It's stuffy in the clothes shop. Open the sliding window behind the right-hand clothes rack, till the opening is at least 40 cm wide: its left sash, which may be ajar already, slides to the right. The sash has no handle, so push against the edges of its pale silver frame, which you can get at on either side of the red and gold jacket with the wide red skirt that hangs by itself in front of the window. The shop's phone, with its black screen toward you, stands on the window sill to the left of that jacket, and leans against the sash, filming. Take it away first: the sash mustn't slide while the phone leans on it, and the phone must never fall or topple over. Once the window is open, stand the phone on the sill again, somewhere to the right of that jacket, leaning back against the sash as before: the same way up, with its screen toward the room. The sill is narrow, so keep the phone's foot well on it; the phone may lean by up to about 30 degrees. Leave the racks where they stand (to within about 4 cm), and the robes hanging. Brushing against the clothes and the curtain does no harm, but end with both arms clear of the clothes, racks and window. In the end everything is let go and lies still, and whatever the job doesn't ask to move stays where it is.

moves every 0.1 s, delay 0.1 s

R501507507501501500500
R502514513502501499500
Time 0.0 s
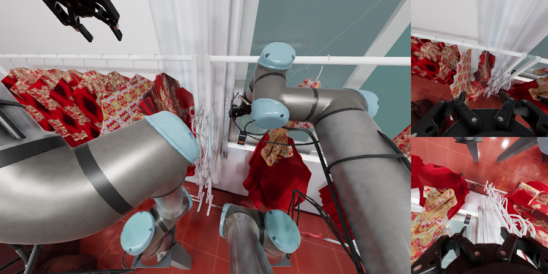C541 R542586372500588548400500500088 L424508370500587550600500499087

R503531529505503499500
R505546542508504498500
R506562554510506498500
R507572562512507498500
R508579565514508498500
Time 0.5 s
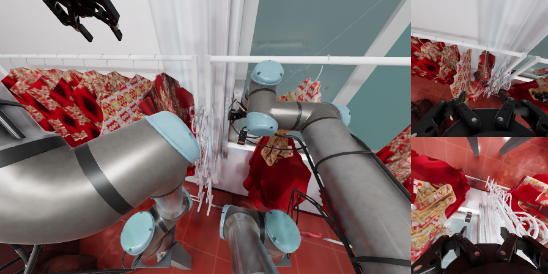C541 R543596382503585553400501503088 L424508370500587550600500499087

R508583565514508498500
R509584563515508498500
R509583560515508498500
R509582556515508498500
R510582553514508499500
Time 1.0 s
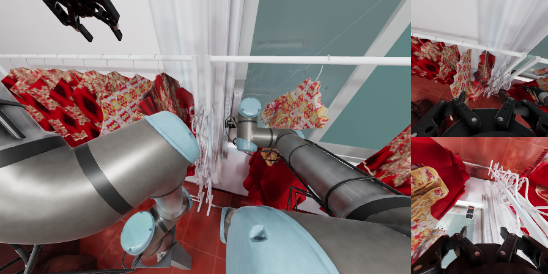C541 R546620402509576565401502512088 L424508370500587550600500499087

R511582551514508499500
R512582549514508499500
R513584550515507499500
R515587550516507499500
R517589552516507499500
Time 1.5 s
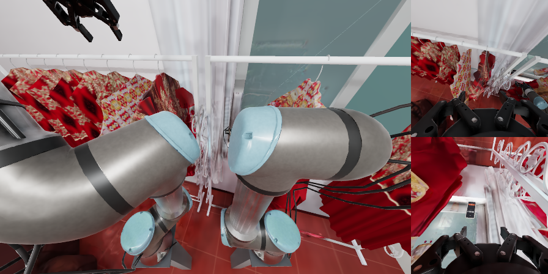C541 R549645418516565574402501520088 L424508370500587550600500499087

R520591553515507499500
R522590557514506499500
R525590560513506499500
R528587564511505500500
R531584567509504500500
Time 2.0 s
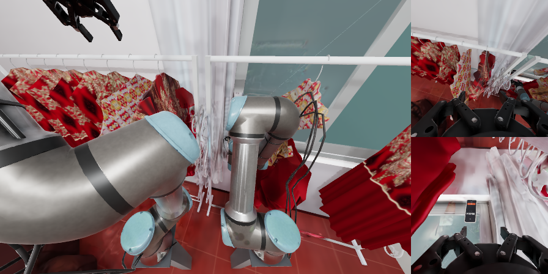C541 R555671436522553582404498526088 L424508370500587550600500499087

R532577570506502500500
R532571572504501500500
R536561568
R541553562
R546543550
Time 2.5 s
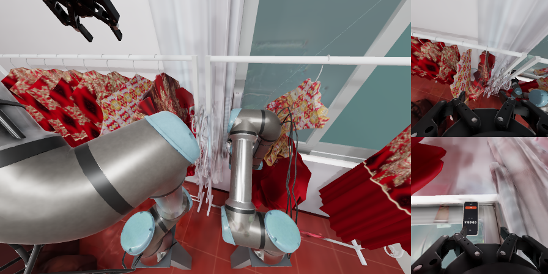C541 R563692455524548585404497529088 L424508370500587550600500499087

R550534540
R549525527
R547518518
R534512510
R523507506
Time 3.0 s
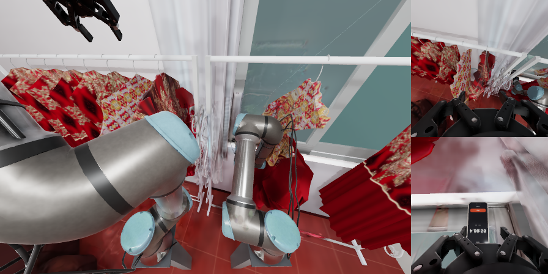C541 R577703468524547585404497528088 L424508370500587550600500499087

R513504503
R507502501
R504502501
R503501500
R502501500
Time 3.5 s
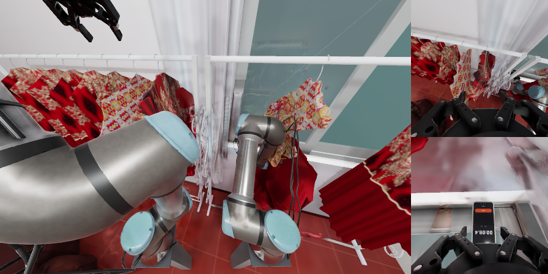C541 R583704469524547585404497529088 L424508370500587550600500499087

hold
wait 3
R500504506
R500508512
R501512518501499500500
R501514522
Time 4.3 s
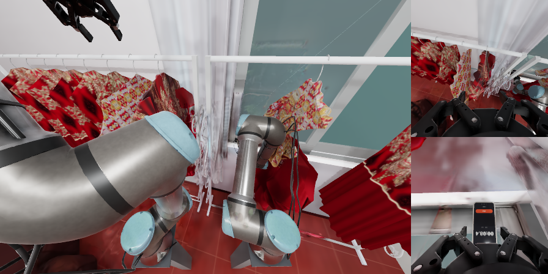C541 R583705470524547585404497529088 L424508370500587550600500499087

R502514525502499500500
R502514526
R503512524
R503510522
R503507518
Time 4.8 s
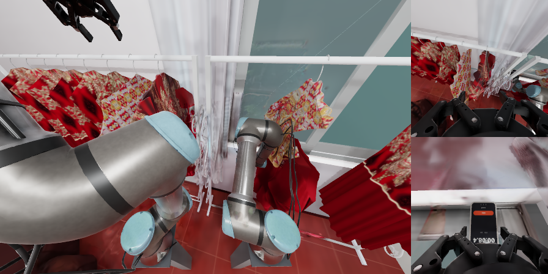C541 R584710477523546586404496528088 L424508370500587550600500499087

R503505516
R502503511
R501502507
R501501504500500500460
R500500502500500500460
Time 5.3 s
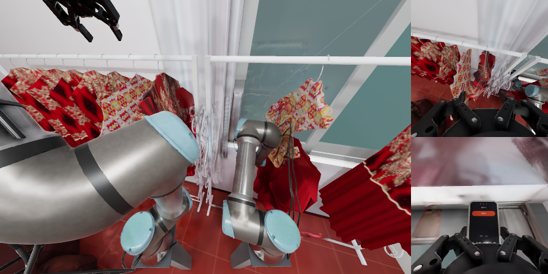C541 R585711481523546586404496528088 L424508370500587550600500499087

R500500501500500500460
hold
R500500500500500500460
R500500500500500500460
R500500500500500500460
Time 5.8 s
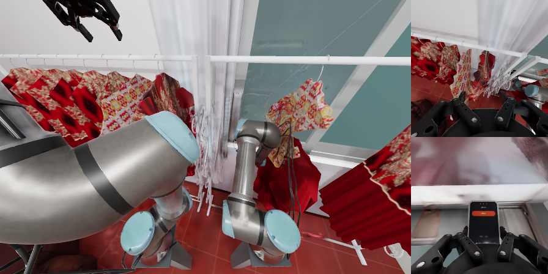C541 R585711482523546586404496528080 L424508370500587550600500499087

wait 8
R498494496
R495488491
R486479485
R477470480
R464462473
R454458467
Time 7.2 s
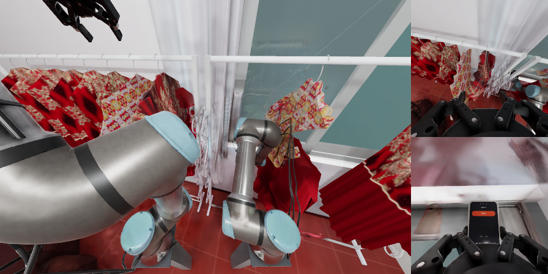C541 R583709480523546586404496528080 L424508370500587550600500499087

R447451456
R444446446
R442438438
R442432432501500501490
R444425430501499501490 L503502501500502499500
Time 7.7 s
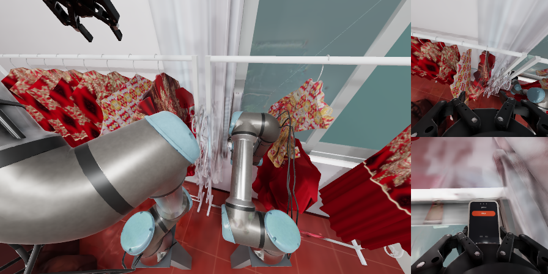C541 R567694466523546586404496528080 L424508370500587550600500499087

R446421429500499502490 L506505502500505498500
R449416429500498503490 L511509505500509497500
R451414430500498503490 L516513506500513495500
R454412430500498504490 L521518508500517494500
R457410431500498504490 L525521509500520493500
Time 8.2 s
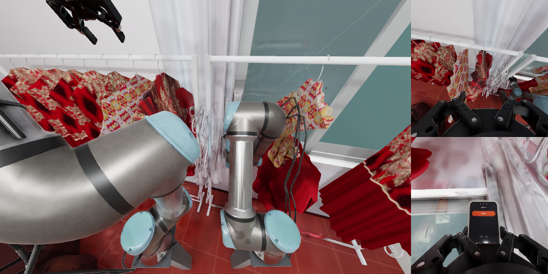C541 R551670445521547586404494526080 L426510371506587550600498493087

R460409431500498504490 L529525509501523491488
R462408431501497504490 L533528509501526490488
R463408431501497505490 L537531509502528489480
R464408431502496505490 L539534508503529488480
R465407432503496506490 L542537506504531488477
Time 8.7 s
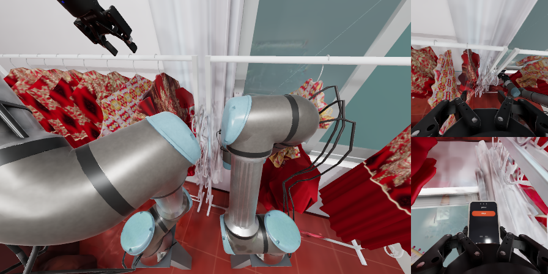C541 R540645428517548586403490524080 L434516373523585547595490472081

R465407432503496506490 L545539503505531487483
R466408431504495506490 L548543501506532487477
R465408431504495506490 L550545498507533486481
R465409431504494507490 L552548496508533486477
R464409431504493507490 L554549494508534485481
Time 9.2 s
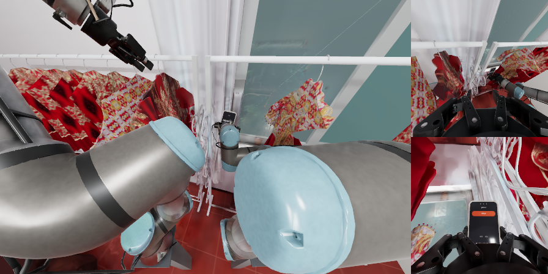C541 R528614406509545589403483519080 L448530375550578538577480439056

R461408433505492508490 L555551492509533485482
R459407435505492508490 L555552490509533485486
R455407439504491509490 L556554488510533484491
R451406442504490509490 L556556486510533484495
R448408449503489510490 L555555484511532484500
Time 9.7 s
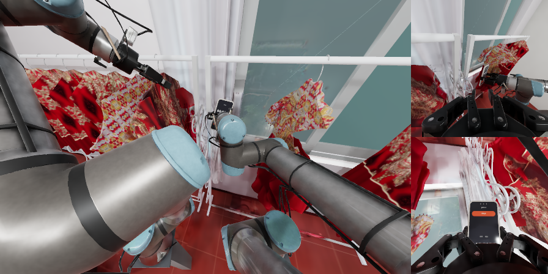C541 R517590389500542591404475511080 L463544373570567524551477417037

R447410455502488510490 L554554483511531484500
R453424464502490509490 L545546485509526486500
R461437472501491508490 L537538487507522488500
R473458481501494505490 L525526491505515492500
R484474488501496503490 L515516495503509495500
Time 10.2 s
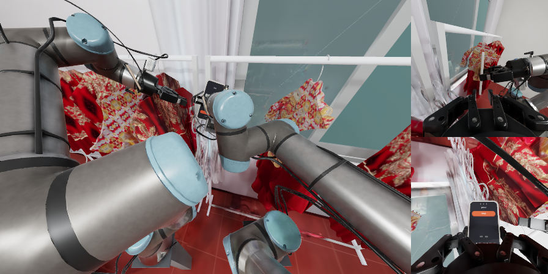C541 R502564375486539591406466500080 L478559368585553506518481404035

R491486493 L508509497502505497500
R496493496 L504505499
R498496497 L502502500
R499498498
R500499498
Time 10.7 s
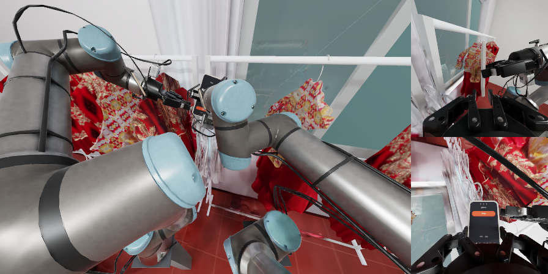C541 R498557373482539590407464497080 L482563367587549500510483402035

hold
hold
hold
hold
hold
hold
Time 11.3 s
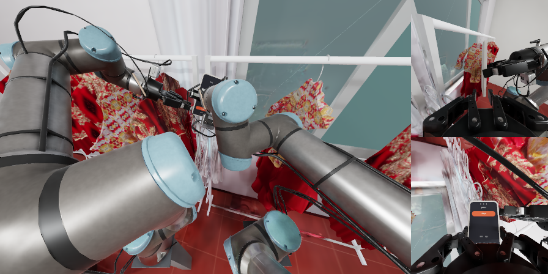C541 R498557372481538591407463496080 L482563367587549500510483402035

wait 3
L507502498
L515503496
L521506495
L526509495501500500500
L525510496
L523511498
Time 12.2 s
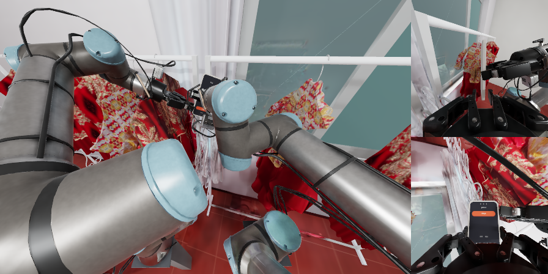C541 R498557372482538591407464497080 L487564366587549500510483402035

L520510499
L517509499
L512506499
L508504499
L504503499500500500465
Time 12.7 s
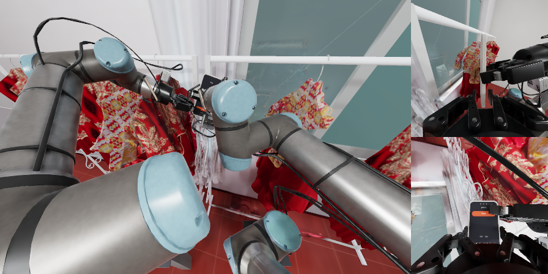C541 R498557372482538591407464497080 L492567366587549501510484402035

L502502500500500500465
L501501500500500500465
hold
L500500500500500500474
L500500500500500500488
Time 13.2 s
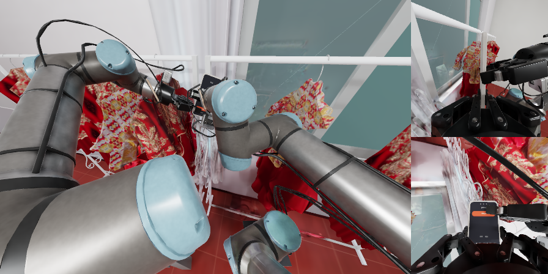C541 R498557372482538591407464497080 L493567366587549501510484402011

L500500500500500500490
L500500500500500500490
L500500500500500500490
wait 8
R499500500500500500514
R499500500500500500508
R500500500500500500508
R500500500500500500508
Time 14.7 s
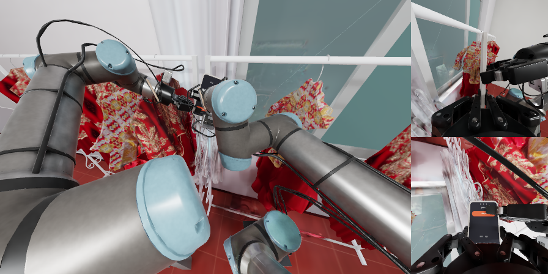C541 R498557372482538591407464497080 L493567366587549501510484402010

R500500501500500500508
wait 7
R500498490
R501496482
R510493470
R519492461
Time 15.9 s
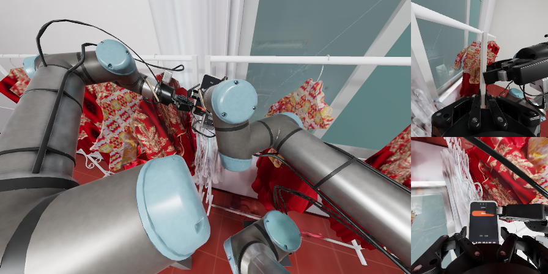C541 R499557371482538591407464497088 L493567366587549501510484402010

R539488463497501499500
R555485468494503497500
R558469479487504494500
R555452488482506491500
R547440502475507488500
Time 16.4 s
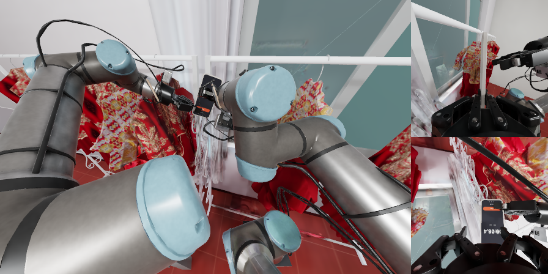C541 R511552362485543589406466500088 L493567366587549501510484402010

R540432514471507486500
R535434529467508485500
R532437540465508484500
R534445549465508484500
R537452555465507484500
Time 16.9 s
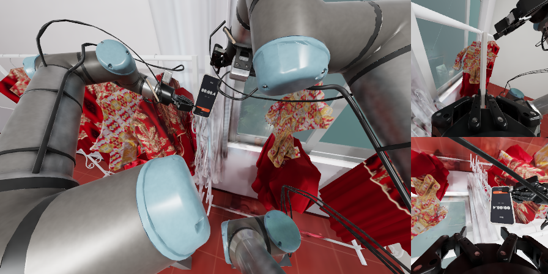C541 R523532368499569573403482516088 L493567366587549501510484402010

R551461556467507486500
R564468555468506489500
R582480540472505493500
R596489525475505496500
R605499506481504499500
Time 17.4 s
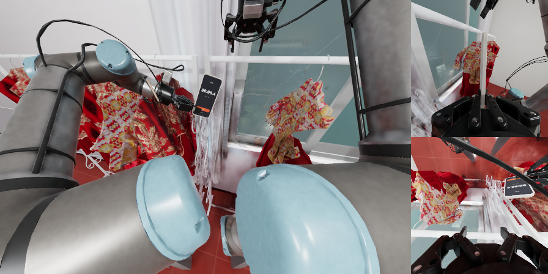C541 R539520384514588545403503525088 L493567366587549501510484402010

R609505490486503501500
R609513477490503503500
R608518469494503503500
R606525463497503503500
R604530461499504503500
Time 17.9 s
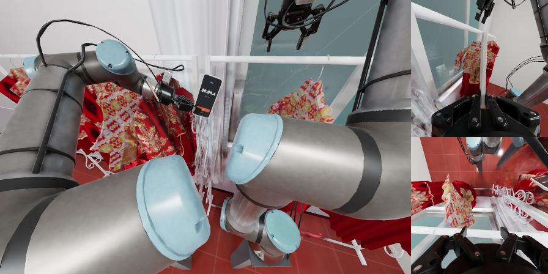C541 R572522382515594531404506528088 L493567366587549501510484402010

R603536462502504502500
R602541463504504501500
R600547466506504500500
R600551469508504499500
R599555474510504498500
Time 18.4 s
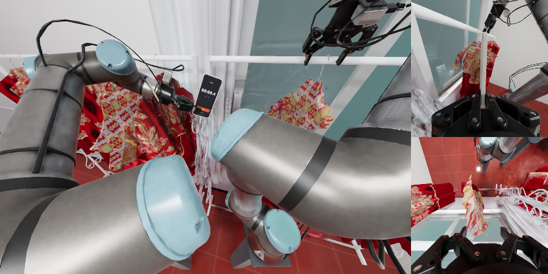C541 R603533372515593532405504532088 L493567366587549501510484402010

R598558478511503498500
R597561483512503497500
R596564486513503497500
R595566491514502497500
R594568494514502497500
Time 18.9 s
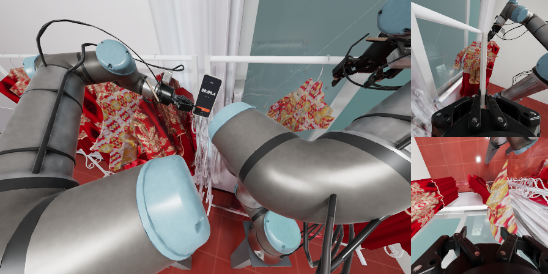C541 R630548366518589541406502535088 L493567366587549501510484402010

R593569498515501497500
R593571501515501497500
R592572504516500497500
R590573506516500497500
R589574508517499497500
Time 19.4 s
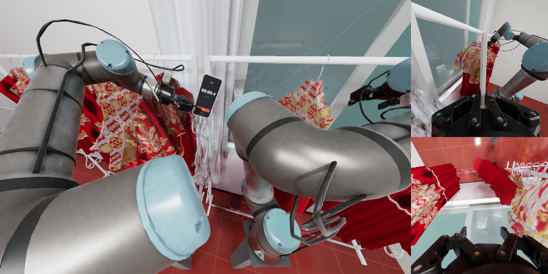C541 R662571366521580555407499537088 L493567366587549501510484402010

R587575509517499496500
R586577511517499496500
R584578512517499496500
R582580514518499496500
R580581515518498496500
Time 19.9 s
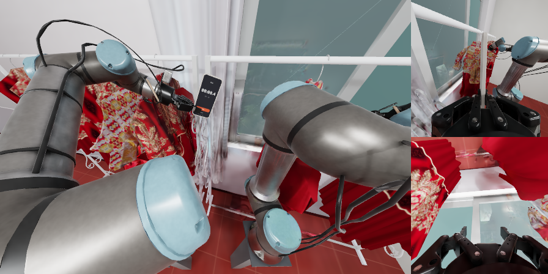C541 R689593369524568569407497535088 L493567366587549501510484402010

R578583518518498495500
R575585521518498495500
R571586526518498495500
R568588531517497494500
R561587540516497494500
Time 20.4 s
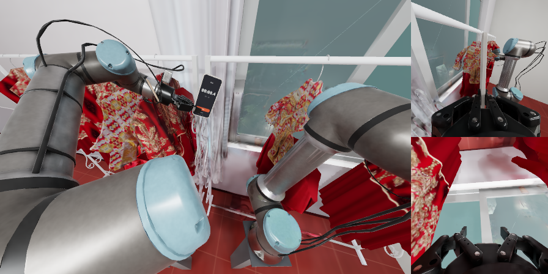C541 R713618375525553581406495533088 L493567366587549501510484402010

R555588548515497494500
R543585561513497494500
R534583571511498494500
R521577582509498494500
R511572590508499494500
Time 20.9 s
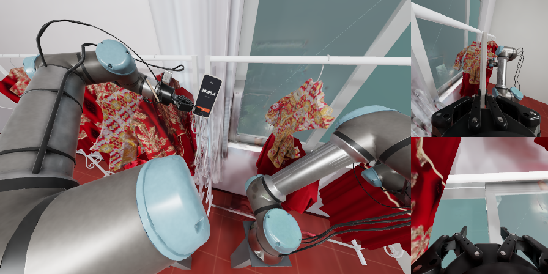C541 R729641388526540588405496530088 L493567366587549501510484402010

R499562593506499495500
R491554593505499496500
R483543587504500498500
R479535580
R478526568
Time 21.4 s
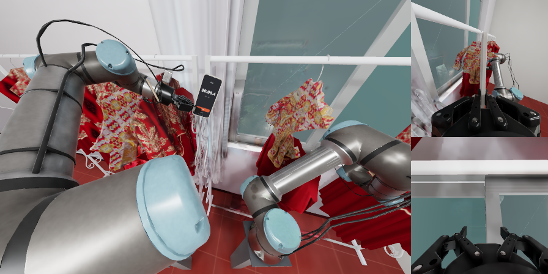C541 R730661417527532591404500529088 L493567366587549501510484402010

R479519558
R484513540
R489508526
R493505514
R496503507
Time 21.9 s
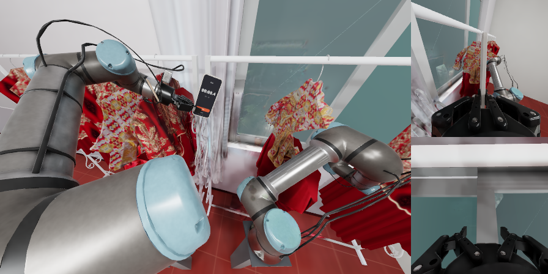C541 R725666433528531591404500529088 L493567366587549501510484402010

R498502504
R499501502
hold
hold
hold
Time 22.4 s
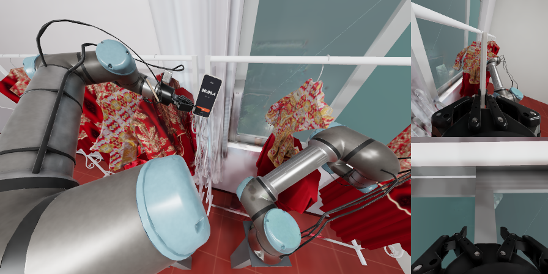C541 R724667434528531591404499529088 L493567366587549501510484402010

hold
R500497508
R500495517
R502494525
R503494530499499500500
R506496527
R508498524
R509499517
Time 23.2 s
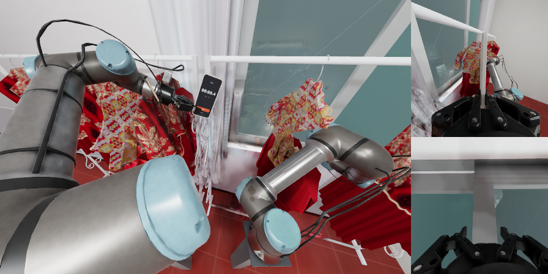C541 R725665441527531591404500529088 L493567366587549501510484402010

R509500511
R509500506
R508500502
R509500499
R510500498
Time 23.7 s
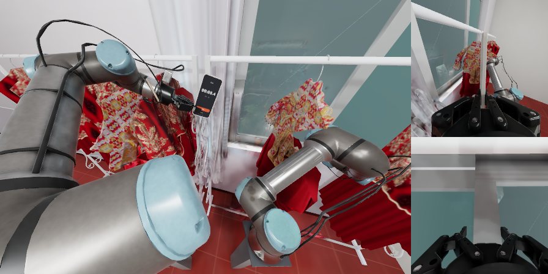C541 R727665445526531591404499528088 L493567366587549501510484402010

R513500496
R516500494
R519500493
R521500492
R525500491
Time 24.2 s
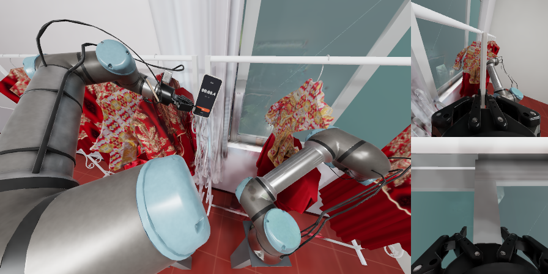C541 R730665444526531591404499528088 L493567366587549501510484402010

R527500491
R529500490
R529500490
R523500492
R516500493
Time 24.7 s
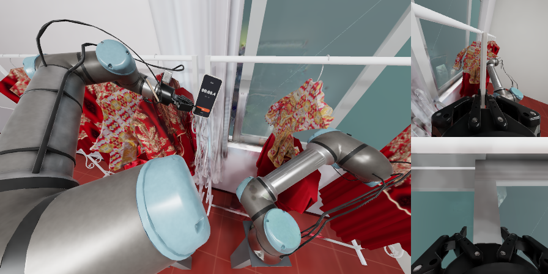C541 R738665442526531591404499528088 L493567366587549501510484402010

R510500495
R506500496
R505500497
R504500497
R504500497
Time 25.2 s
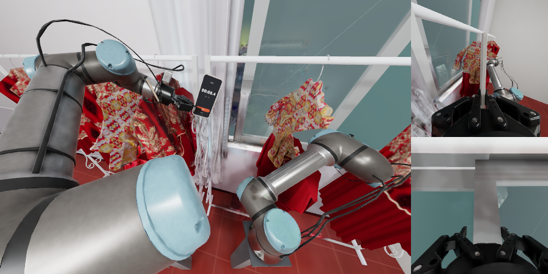C541 R740665441526531591404499528088 L493567366587549501510484402010

R504500497
R503500497
R503500497
R503500497
R503500497
R503500497
R503500497
R503500497
R497500498
R491500498
R488498489
R485494480
R486489465
R488486452
R489478435500500500500
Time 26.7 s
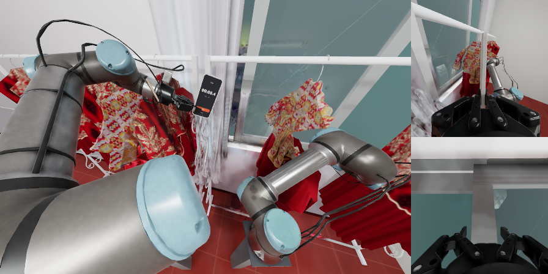C541 R737665437527532591404499528088 L493567366587549501510484402010

R489471423499500501500
R487462412498500503500
R486456405497501504500
R482449403496501505500
R479444403495502506500
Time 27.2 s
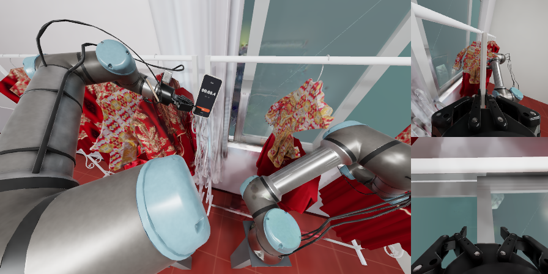C541 R734657413526534590404498528088 L493567366587549501510484402010

R473437408493503506500
R467433412492503507500
R458427423489504507500
R450423432487505507500
R442420444485505506500
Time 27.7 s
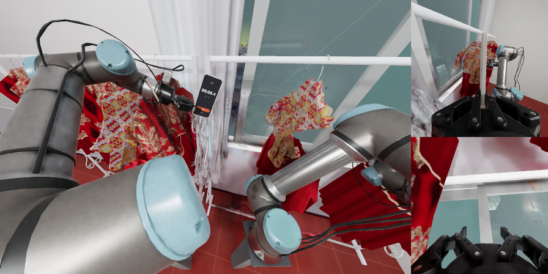C541 R728640388526541587405494531088 L493567366587549501510484402010

R435418453483506506500
R429417462481506506500
R425417468480506506500
R422418473480505505500
R419419476480505505500
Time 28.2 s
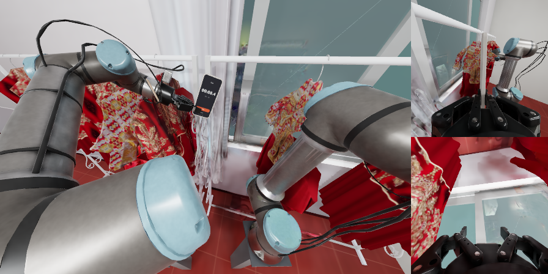C541 R708613372528559576408493539088 L493567366587549501510484402010

R416421479480505504500
R415421481480504504500
R413422483480504504500
R412423484480504504500
R410424485480504503500
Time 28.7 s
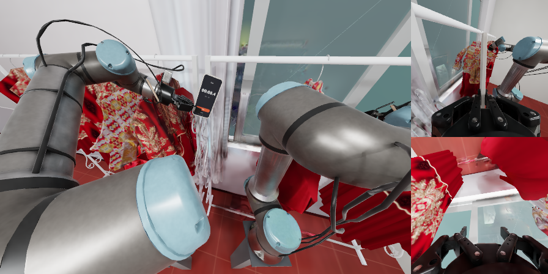C541 R686591367528573562410497544088 L493567366587549501510484402010

R409424487480504503500
R408426489480503502500
R407426491480503502500
R406428495481502502500
R406429497482502502500
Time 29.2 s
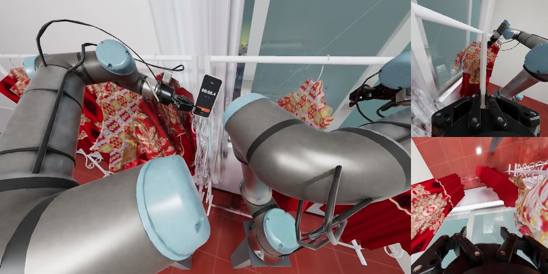C541 R657567363527586542412504547088 L493567366587549501510484402010

R404431502482501501500
R403434505482501501500
R401439510482500500500
R399445513482500499500
R397453518483499498500
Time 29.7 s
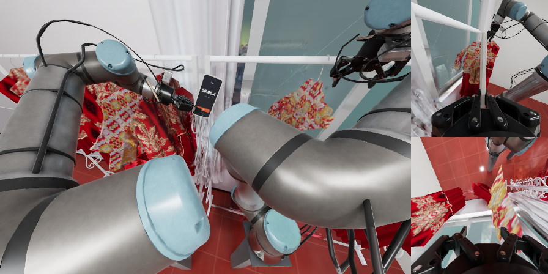C541 R628547365525593525412512547088 L493567366587549501510484402010

R395460521484499497500
R393470524486498495500
R392477527488498494500
R391487530491498492500
R391495532494497490500
